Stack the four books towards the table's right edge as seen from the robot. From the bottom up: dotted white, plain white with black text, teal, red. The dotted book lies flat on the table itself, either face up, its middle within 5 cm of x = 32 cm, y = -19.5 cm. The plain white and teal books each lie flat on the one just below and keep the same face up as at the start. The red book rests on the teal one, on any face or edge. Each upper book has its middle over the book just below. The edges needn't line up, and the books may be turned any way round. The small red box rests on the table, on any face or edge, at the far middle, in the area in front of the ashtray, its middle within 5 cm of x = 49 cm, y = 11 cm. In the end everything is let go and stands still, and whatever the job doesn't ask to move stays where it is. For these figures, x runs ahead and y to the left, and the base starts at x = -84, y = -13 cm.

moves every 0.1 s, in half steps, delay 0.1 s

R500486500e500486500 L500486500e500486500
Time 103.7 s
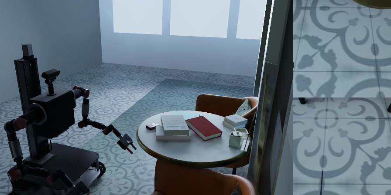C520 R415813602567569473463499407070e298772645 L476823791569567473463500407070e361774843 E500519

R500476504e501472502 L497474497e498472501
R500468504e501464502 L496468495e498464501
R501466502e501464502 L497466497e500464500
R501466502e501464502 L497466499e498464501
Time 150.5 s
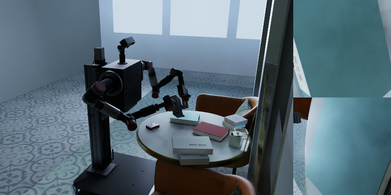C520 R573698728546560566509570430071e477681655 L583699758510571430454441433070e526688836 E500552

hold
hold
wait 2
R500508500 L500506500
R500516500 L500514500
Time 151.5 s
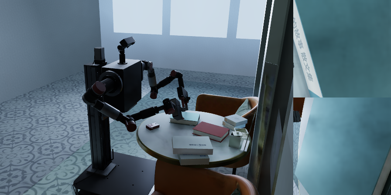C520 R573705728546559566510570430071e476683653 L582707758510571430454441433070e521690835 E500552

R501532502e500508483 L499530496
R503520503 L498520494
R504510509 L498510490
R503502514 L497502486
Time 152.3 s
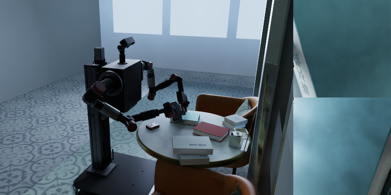C520 R574711731546560566509570429071e477683652 L581713755509572431455441433070e519693833 E500551

R501472508e515492490 L497472493
R504456509 L498456490
R503446507 L499446492
R501442504 L500442496
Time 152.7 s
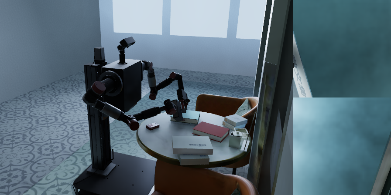C520 R574707731546561564508569428071e480681651 L581707755510573432455443431070e522691833 E500552

R499452503 L500452496
R499464503 L499464496
R500480504 L499480496
R500490504e507498491 L498492494
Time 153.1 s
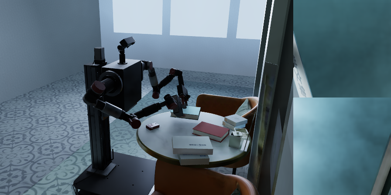C520 R575699731546561564508569428071e482679651 L582699755510573432455443431070e527689834 E500552

R499496503e504500490 L498496494
R501496502 L499496496
R500494504 L499496496
R499496503 L499496496
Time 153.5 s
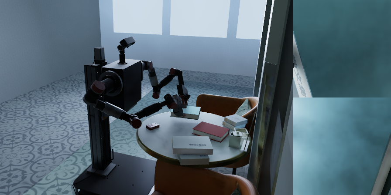C520 R575698731546561564508569428071e483678650 L582699755511573433455443431070e529689834 E500551

R499496503 L498496494
R500494504 L498496494
R499496503 L499496496
R499496503 L499496496
R500496504 L498496494
R500494504 L498496494
R499496503 L499496496
R499490496 L497490488
R498482490 L499484481
R499472475 L497474467
R497466460 L497464454
R498462445 L497460439
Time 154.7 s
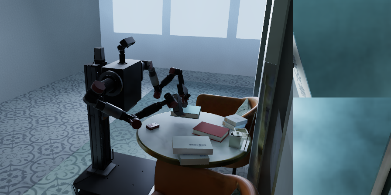C520 R574695727546561564508569428071e484679648 L581695751510573433456443431071e532688831 E500551

R498458434 L495458427
R497462422 L497460415
R497468415 L496464409
R496480407 L494474399
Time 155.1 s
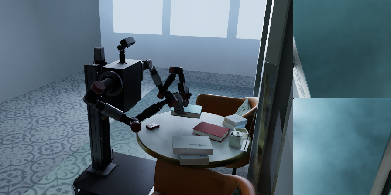C520 R574687711546561564508569428071e485680640 L581689735511573433456443431071e543686821 E500551

R496488398 L493484389
R495494390 L492490383
R495496390 L494490382
R494498382 L491490374
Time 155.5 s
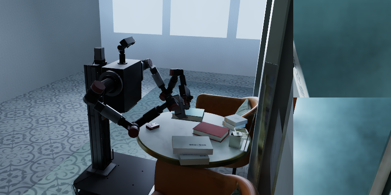C520 R573685689546561564509569428071e485683627 L580687712511573433456443431071e551685803 E500551

R495498379 L490492373
R495498384 L492492376
R495496379 L490492373
R494498386 L493492378
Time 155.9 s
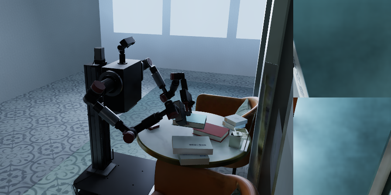C520 R571685663546561565508570429071e483684613 L579688687511574433455443431071e553682783 E500552

R494498386 L493490380
R494496388 L490490381
R496496392 L491490385
R495498401 L492490393
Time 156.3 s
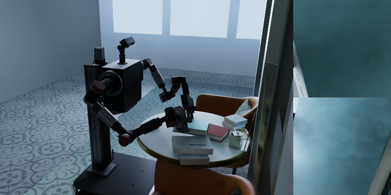C520 R570685638546561565508570429071e481682600 L578688662511573433455443431071e552676765 E500552

R495498412 L492492404e479468431
R495504418 L491498411496500500500e476472439
R497512426 L492506419
R496518441 L493514434
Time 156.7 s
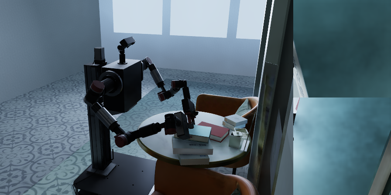C520 R569686619546561564508569429071e479679590 L577689643511573432455443431071e549670751 E500552

R498520451 L495516444
R497518467 L495512461
R499512481 L496506478
R498510490 L498506490
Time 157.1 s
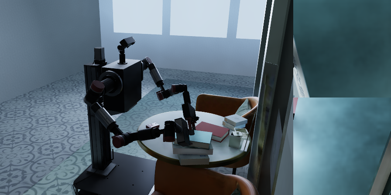C520 R569690610547561564508570429071e477678586 L577692634511572432455443432071e546667746 E500552

R498510494 L499508498
R496504491 L501502508
R494500485 L504498516
R492496480 L506496521
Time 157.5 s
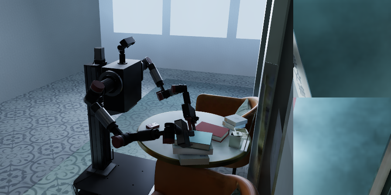C520 R568691609546560566510570429071e477678585 L576691633510570430454441434071e547667747 E500552

R494490479e506490498 L506492521
R497494486e507492502 L505496513
hold
hold
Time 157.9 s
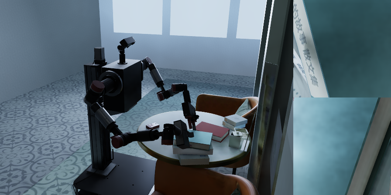C520 R567690605546560565509570429071e477677584 L577691636510570430454441434070e547668748 E500552

hold
R501488502
R500476500
R506458509 L506500509
R512444519 L513500516
